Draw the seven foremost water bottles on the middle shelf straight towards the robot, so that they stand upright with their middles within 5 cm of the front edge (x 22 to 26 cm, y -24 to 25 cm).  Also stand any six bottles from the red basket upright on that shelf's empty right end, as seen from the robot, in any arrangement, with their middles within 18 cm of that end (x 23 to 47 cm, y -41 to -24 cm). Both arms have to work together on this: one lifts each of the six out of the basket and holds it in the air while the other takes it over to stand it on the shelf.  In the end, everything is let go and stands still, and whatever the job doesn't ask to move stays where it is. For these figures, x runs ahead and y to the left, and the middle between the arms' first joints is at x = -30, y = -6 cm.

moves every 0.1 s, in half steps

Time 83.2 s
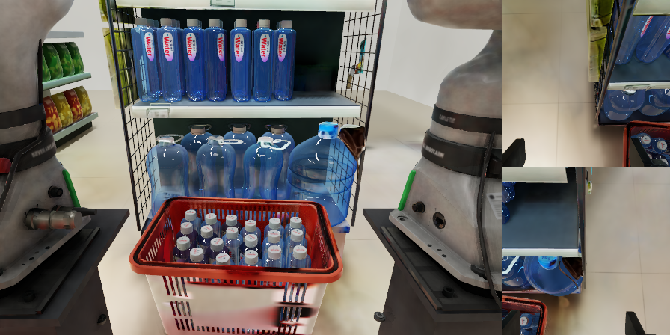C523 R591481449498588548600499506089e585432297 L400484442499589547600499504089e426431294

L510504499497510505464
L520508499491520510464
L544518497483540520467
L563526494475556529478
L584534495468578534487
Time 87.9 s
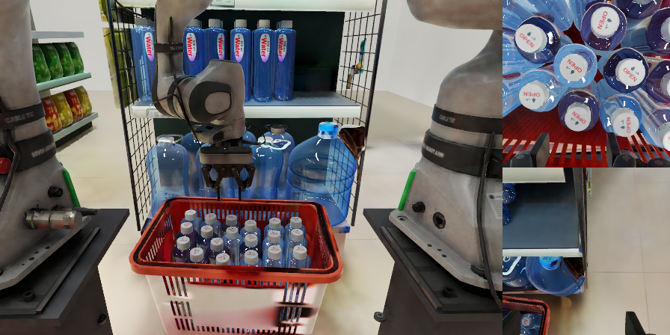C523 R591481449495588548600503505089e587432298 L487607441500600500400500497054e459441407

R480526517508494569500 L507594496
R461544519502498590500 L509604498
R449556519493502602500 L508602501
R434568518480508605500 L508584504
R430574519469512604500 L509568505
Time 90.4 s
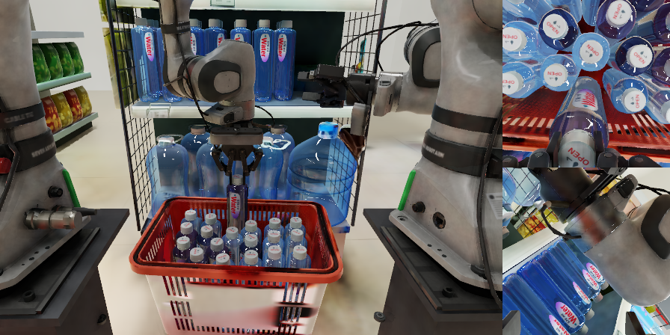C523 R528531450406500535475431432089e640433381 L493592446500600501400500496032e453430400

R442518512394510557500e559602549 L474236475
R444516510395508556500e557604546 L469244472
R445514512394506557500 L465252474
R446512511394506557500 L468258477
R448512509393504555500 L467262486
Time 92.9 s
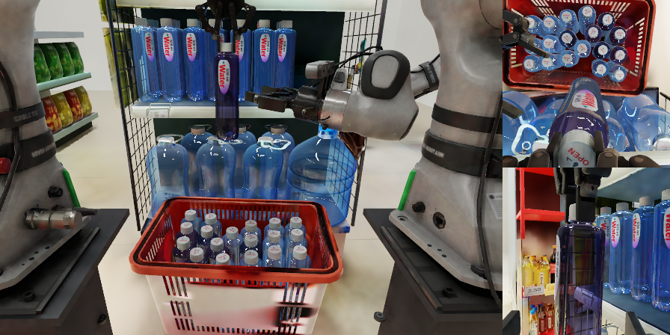C523 R500533443410490543543500590089e653474395 L487512450500600500400500497032e421404358

L500506500
L503504503
L503502503
L504500505
L504500505
L504500505
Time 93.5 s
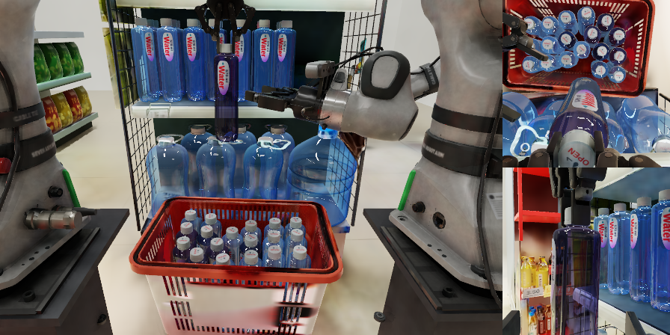C523 R500533444411490544544501590089e654476395 L486512450499600499400499497032e421404358

R488500505 L504500505
R478500511 L503502503
R447498523
R419494537e452540586
R407490538e443538597
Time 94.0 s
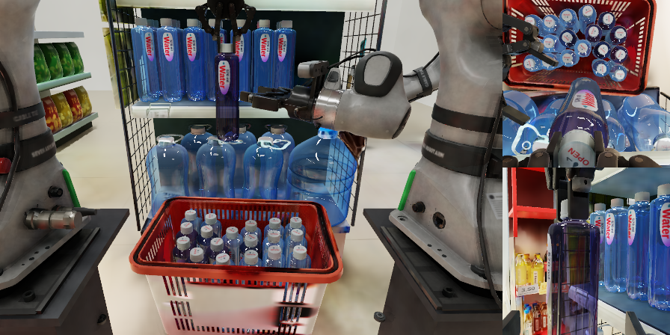C523 R496534447411491546546501589089e651478400 L487512450500600500400500497032e421404358

R407490538503496503500
R423492533
R440490531
R464488525e468496540
R480486519e479490522
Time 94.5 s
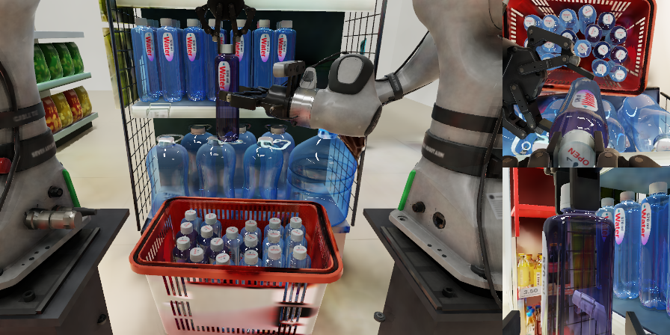C523 R485534451411491544544501590089e644483411 L487512450500600500400500497032e421404358

R490486513
R495486509
R495484509504500502460
R495484507504500502460
R494486505504500502460
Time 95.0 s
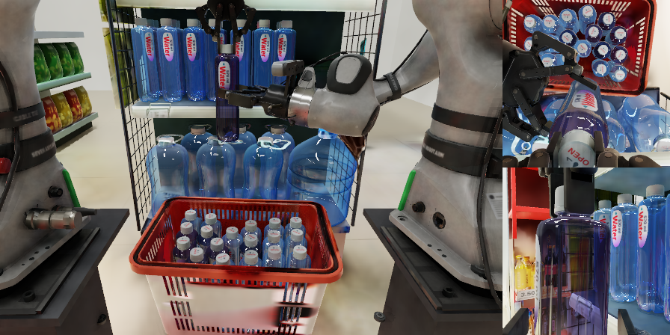C523 R484533452411490545545501589074e643482412 L487512450500600500400500497032e421404358

R494492502503498500460
R496496498502498499460e489474512
R497500500502498499460e489474509
R499500498502498499460 L500498500500500500540
R499500498500498500460 L502498499500500500540
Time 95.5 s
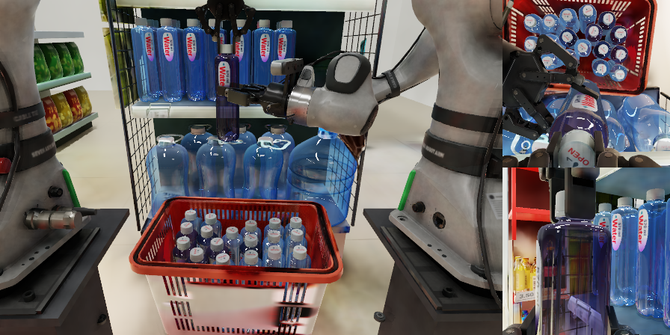C523 R484533452411490544545499589058e642480413 L487512451500600500400500497037e421404358

R497500497500498500460 L502484499500500500540
R499494498 L499472496498500501531
R513486503498504504490 L495462494498500501522
R526482510498510504490 L492458491497500503513
R560472523499522506490 L484482484494498502500
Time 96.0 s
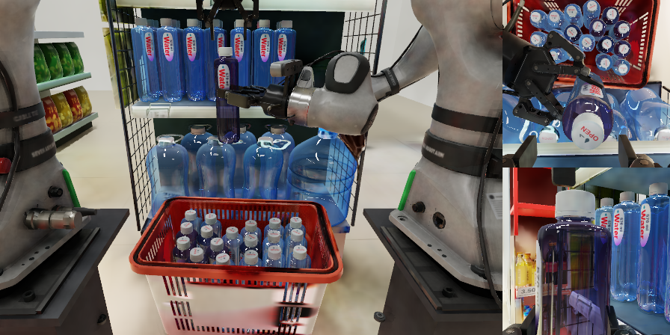C523 R484534453411491544545500589058e642478413 L488506452501600503400502497073e420404356

R595462533501532504490 L481510480493498504500
R630454540503542503490 L464560470493494504500
R652450542503548503490 L452602462493492504500
R661446543504550502490 L440646456494490502500
R660444539504552502490e579488335 L436674454496490501500
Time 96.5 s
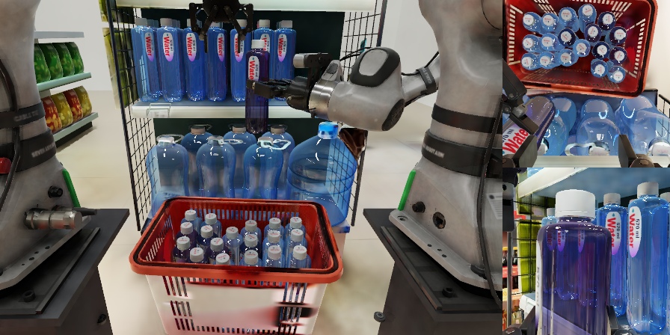C523 R503530462422491562562502578058e651473399 L484513449500600501400500494073e419404355

R654440538506550501490e566494336 L439690457496490501481
R647436536506550501490 L444696461496492501481
R644432539506550501490 L453694469496494501484
R641432539507548499490 L461694475496494501494
R632436536507544499490e520506364 L470690483
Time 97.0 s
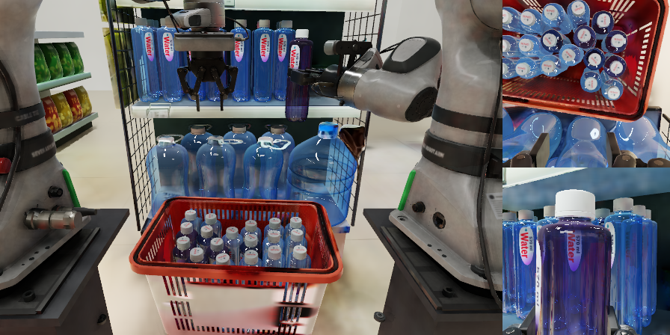C523 R534523472448492585585502553058e660470372 L476548442502600501401502489054e426406367

R623440533507542499490e513514375 L477690488
R596448524507534499490 L482690494
R570452515507526499490 L486692496
R534458506508516501490 L487694497
R511460501508508501490e508540462 L490694501
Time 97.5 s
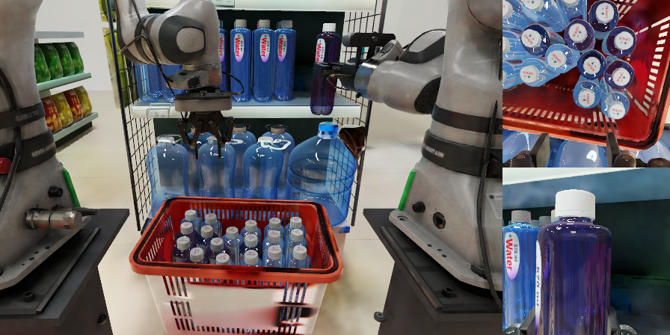C523 R551520477463493593593501537058e661469359 L474579441502600501401502488054e438417391

R499464498508504501490e507544471 L494688502
R496466498507504502490 L494680502
R499466498507504502490 L494646502
R499466498507504502490 L493616504
R500468500507502502490 L490574503
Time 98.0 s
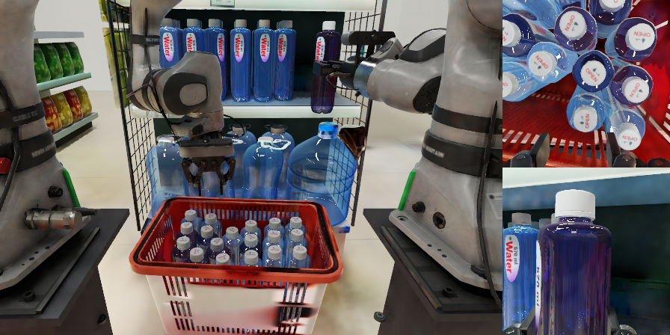C523 R550518477464492593593499536058e661470357 L475604441502600500401502487054e449435408

R500474500505502503490e507548474 L487544503
R499484498e505538481 L486524502
R497492500 L485514497
R494498499 L483514496
R494506499 L484514493
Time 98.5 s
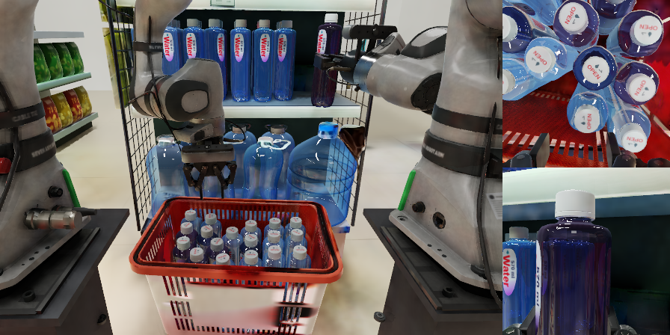C523 R551514477466489593594500535058e662476354 L475606442502600500401502488054e451438411

R496510498 L484514493
R497510500 L488512492
R498510501 L493508495
R498510501
R498510501
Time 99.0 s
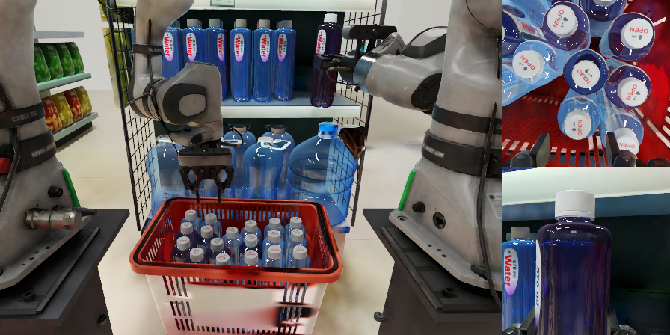C523 R550514476465489593594501535058e662476354 L473608441500600499401500488054e452439411

R498508501 L503498503
R498506501 L503498503
hold
hold
hold
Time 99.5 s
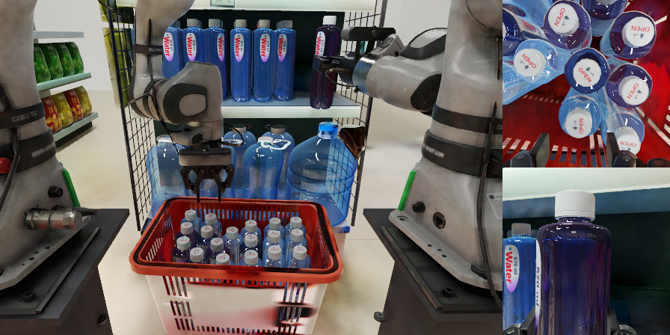C523 R550515477465490593593500536058e662476355 L474608441500600499401500488054e452439411

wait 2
R502496499
R502496499
R502494499
R502494499
R509494514501506502490 L500512500
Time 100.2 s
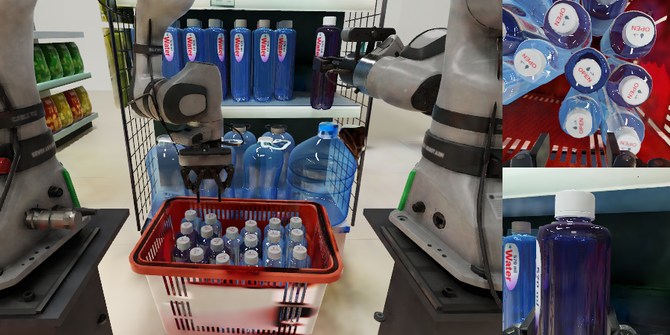C523 R550516477465490593593500536058e662476355 L474608441500600499401500488054e452439411

R515494524501512502490 L501524502
R529496557500526500490 L502556506
R539502582497536500490 L502586509
R543510605496542498490e501560595 L502592509
R539512616496542498490 L501590507
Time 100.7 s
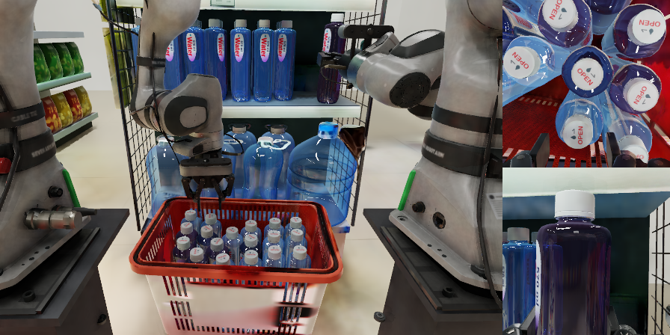C523 R558513487483487598599500517058e662477363 L474616441500600499401500488054e454446415

R533512624494538499490 L502576506
R528514628494534499490 L504560507
R523514631494530499490e478562612 L504538507
R523508634494526499490e471548610 L504522507
R520502637496524498490 L502512506
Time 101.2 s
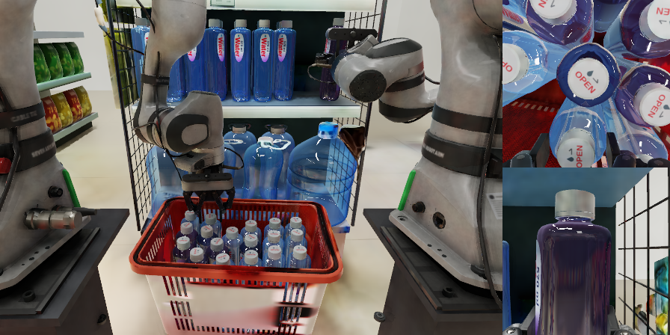C523 R564515509504488599600501496058e659484383 L474625442500600499401500488054e457455418

R520496637496522498490 L501506504
R520496637497522497490 L498504504
R522500635496522498490e455530592 L498504501
R520504624495518497490e457524580 L497504500501500502460
R517504614495512497490 L499504498500500500460
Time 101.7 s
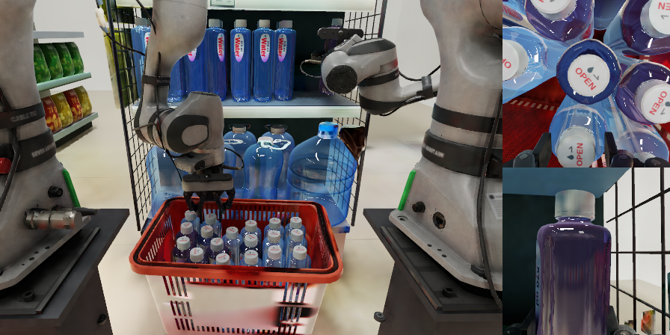C523 R568514530516488598599502484058e653487399 L474625442500600499401500488045e457455418

R513502593495508497490 L500502500500500500460
R511502576495504497490 L500500500500500500460
R507504552493502498490 L505488503500500500469
R501504533493498498490 L511474507500500500470
R498512523493498498490e495502507 L512444508500500500470
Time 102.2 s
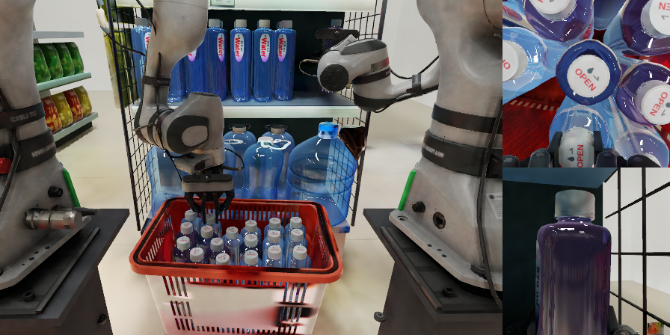C523 R571514540520487597598501480058e649488405 L474625442500600500401500488031e457454417

R496520517493498498490e495502507 L515414508
R494524515493498498490 L514360507
R494526515494498499490 L508310504
R496522514 L502266499
R497516513 L494240492
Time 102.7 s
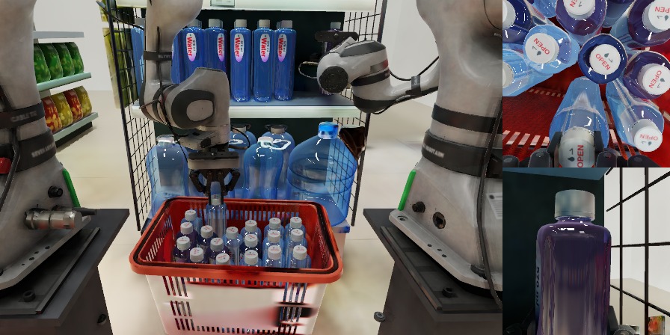C523 R570516540520488597598501480058e648488405 L478612445500600500401500489031e454443413

R497512513496498498514 L484232484
R497512513496498498514 L475232476
R497512513496498498514 L469240472
R497514513496498498509 L467248470
R495518497 L478254474500506503490
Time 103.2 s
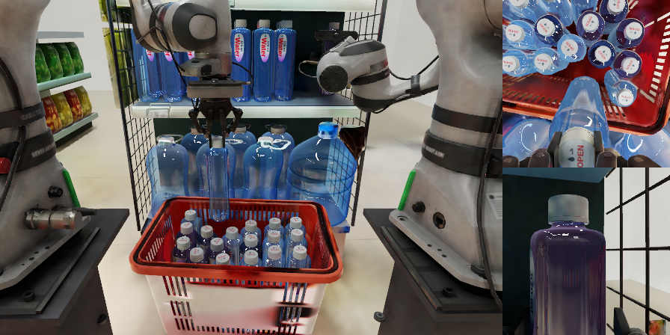C523 R571515541520488597598501480072e648488405 L479566448500600499401500486031e434413387

R492518481494496499500e505496493 L489258478501508502490
R486514452 L505264488501512502490
R485512426 L519270497500514500490
R484512393496494498500 L532290507499514498490
R488510370497490497500 L541312512499516498490
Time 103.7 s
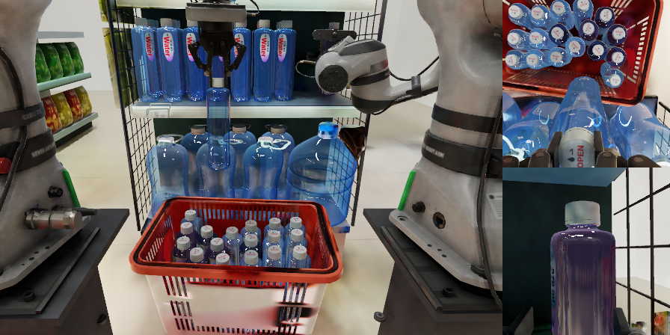C523 R566516534516489598599502484072e650488402 L482528450499600501400499491031e425405362

R487508350496482495500 L539358506497514497490
R489506340498478494500e557466385 L534396500497512497490
R486506333498474494500e554456372 L522436492495510497490
R483508332496470495500 L513460487495508497490
R472510331495464497500 L508472485495508497490
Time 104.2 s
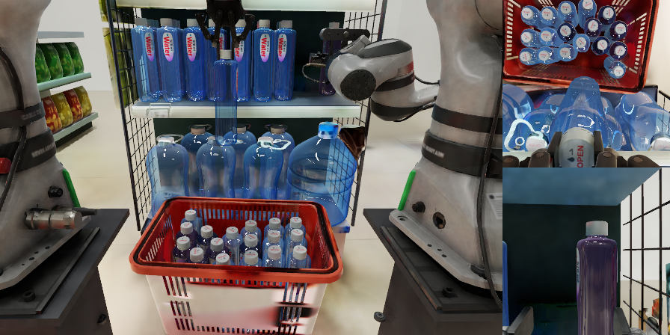C523 R561515509502488599600501499072e658485385 L486516452499600502400499494031e423404358

R463512330496458498500 L507474486495506497490
R447516330496448498500e522424357 L507474486495506497490
R436522332495442497500e511428363 L507474486496506498490
R421534345495438497518 L505476491
R407542356493438498518 L502480493
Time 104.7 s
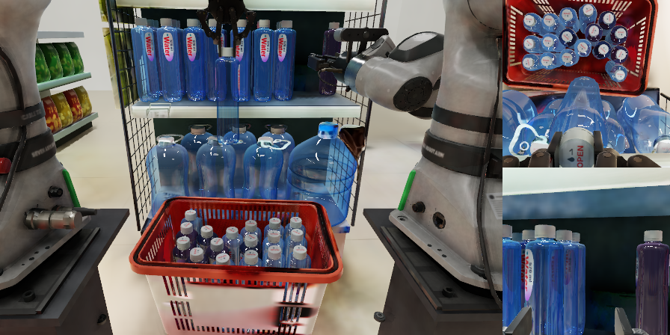C523 R549515482467487593594499533078e662477364 L487514451499600500400499496030e423404358

R388552372493440498516 L498486494
R376556382494440499507e501508520 L495492497
R367558390493440501500e501530548 L493498498
R362560396493440501500 L494502499
R359556402494440502500 L497504500
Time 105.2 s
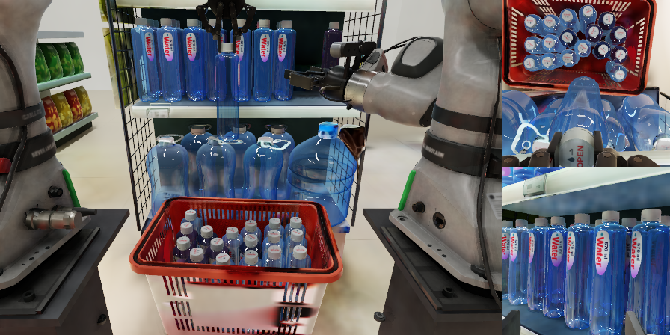C523 R527523461434489574575497567089e662476367 L487512451500600500400500497030e423404357

R360556406494442502500 L499506498
R366554414493444504500 L499506498
R374554420493448504500 L499506498
R405544439493460504500 L500504500
R432536455493472504500
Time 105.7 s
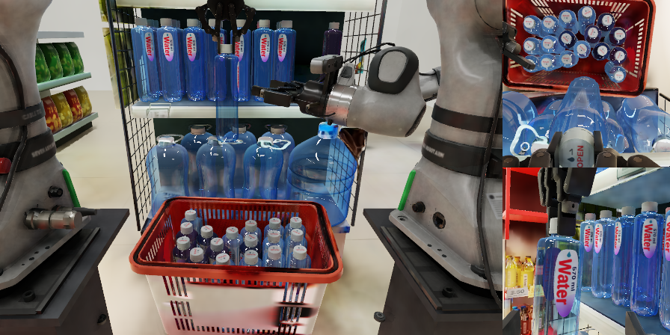C523 R505530447414489549550497587089e658481386 L487512450499600499400499497030e423404357

R463526474493484504500e485520541
R486518486494494502500e493512516
R499514493494498502500
R503510495494500502500
R505510493494502502500
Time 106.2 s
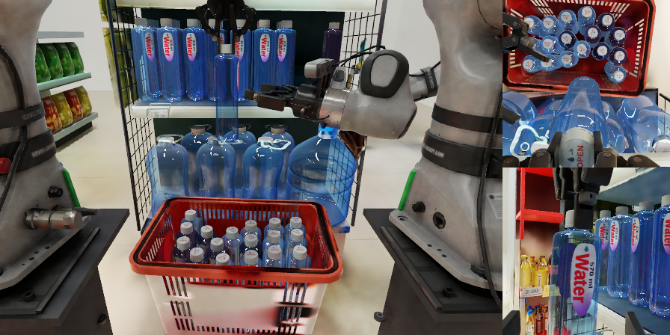C523 R500532445410489543544498590089e656483392 L487512450499600499400499497030e423404357

R504510492494502502500
R504508492
R502502496
R500496497
R502492499
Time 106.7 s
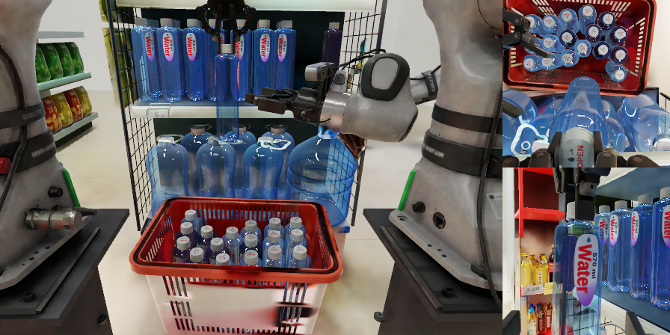C523 R500534444411490544544500590089e656483391 L487512451500600500400500497030e423404357

R502492499
R502494499
R503496500
hold
hold
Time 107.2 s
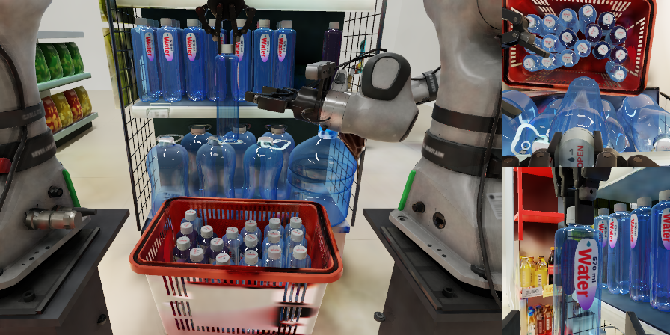C523 R501533444411489544544500590089e656484391 L487512451500600500400500497030e423404357

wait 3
R487500506
R475500513
R448498528
R419500544e442504608
R410502549e430496623
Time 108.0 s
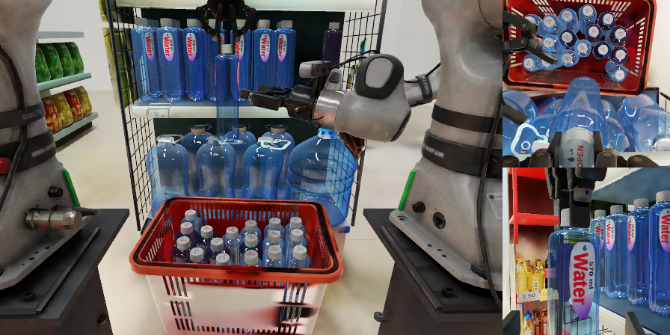C523 R497532446412488546546502589089e654485396 L487512451500600500400500497030e423404357

R408502545502496496500
R421504537503494495500
R439502536502498493500
R463502531502500493500e460478549
R481500524e476480530
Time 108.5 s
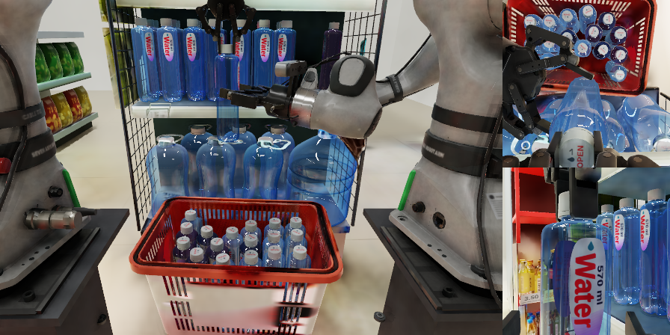C523 R485533451411488543543502590089e645485410 L487512451500600500400500497030e423404357

R488500517
R493500514
R493498511502502496460
R493498511502502496460
R492498506503500495460e483464520
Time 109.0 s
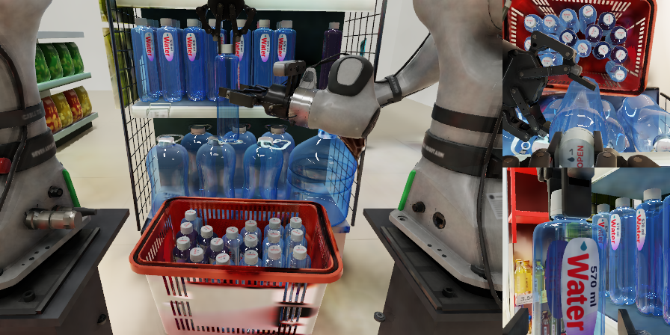C523 R485533452411488545545502589074e644485411 L487512450500600500400500497030e423404357

R493500504502498496460e481460521
R493500501502498496460
R498500504500498497460 L497502497
R500500500502498499460 L499502496497500500540
R500500500500498500460 L501500494499500498540
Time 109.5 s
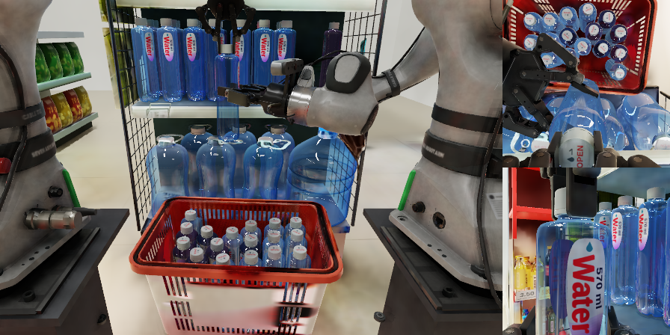C523 R484533453411490544544499590058e642480413 L487512451500600501400500496035e423404356

R500500500498500501460 L501486494499500498540
R500494497 L499472496497500500533
R513486500498504504490 L499462496497500500523
R525482505499508506490 L496454493496500501514
R562470521499518506490 L493476485494500499505
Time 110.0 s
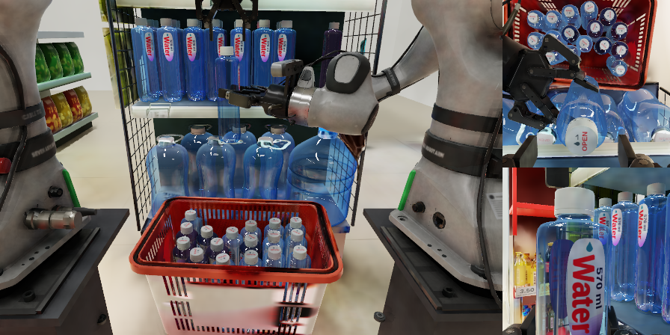C523 R485534454411491544545499589058e642478412 L487506452500600502400500497073e422404354

R599458535499530506490e565480412 L486502477
R635446547499540506490 L474542456493500501500
R656436550503546503490 L463576437493500501500
R663430549504546502490 L452612415
R661428546506546501490e571466335 L446634404
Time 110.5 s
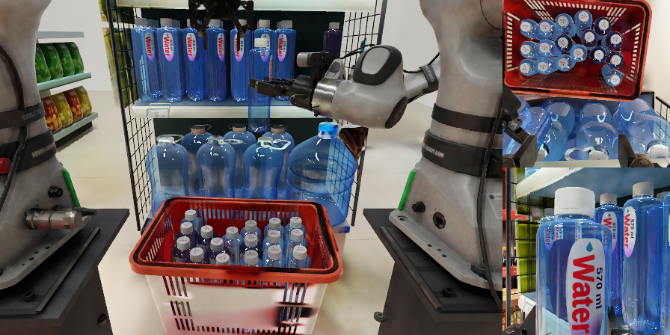C523 R508529464423492564564502577058e653473395 L484514444499600500400499496073e421404352

R655428543506546501490e556474336 L444650401499500498481
R649430542506546501490 L445656405500500497481
R640432540506542501490 L451660419500500497485
R631434539507540499490 L457662429500500497494
R600442529507532499490e514500395 L468666446
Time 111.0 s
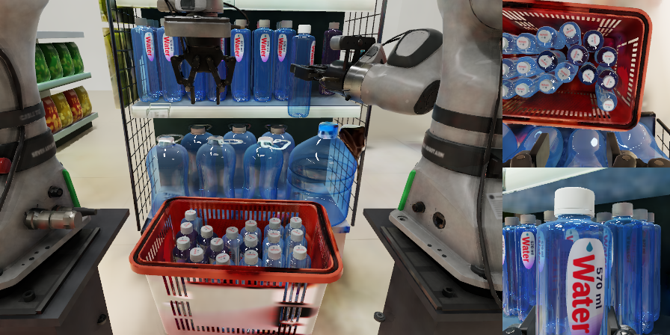C523 R535521474443492582582502558058e660468371 L475542430499600501400499497053e421404352

R572452518507524499490e510510419 L478672458
R536462506507514499490 L489676471
R513468500508508501490 L493678482
R500470497508504501490 L499680490494500499500
R496470498507502502490 L502684493492498499500
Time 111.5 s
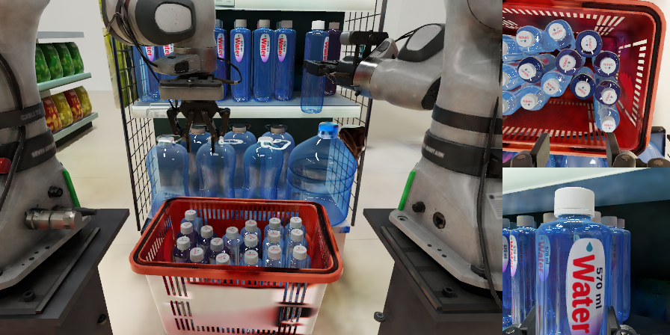C523 R543519476449493586586501552058e661467363 L472569426500600503400500498053e432409375

R496470498507504502490 L502686496492498499500
R497470500507504502490e509540477 L504690499493498501500
R499472498507504502490e509544477 L504682499494498502500
R503478500505504503490 L503672500
R506486501 L498638501
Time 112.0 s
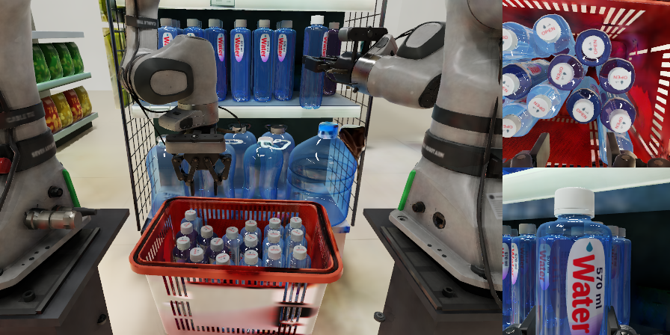C523 R542516476449490586586499551058e661469362 L473594425501600500400501496053e448425399

R504496499 L495608504
R502504499 L494570505
R497508497e502514496 L492540506
R496510498e501508502 L491522505
R497510500 L491514502
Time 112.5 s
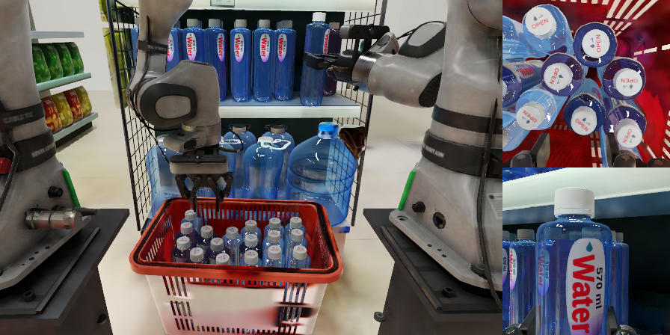C523 R542514476450489586587500550058e662473360 L474606426501600500400501497053e457437405

R498510501 L489512499
R500508503 L489512496
R500506503 L489512496
R500504503 L493510495
L497508497
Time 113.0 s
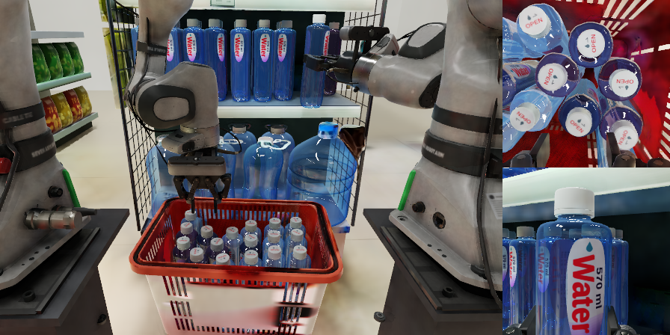C523 R543515476451489586587500550058e662474360 L473607425500600500400500496053e457437406

L500504500
hold
hold
hold
hold
